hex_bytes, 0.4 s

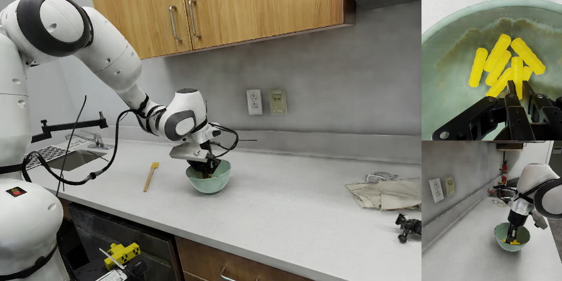R -78 430 867, 3 98 19, -89 -6 45, 13. Camera 473, -5 31 95, 99 15 0

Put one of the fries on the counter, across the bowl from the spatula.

7FB7FE7FC800800800FF6
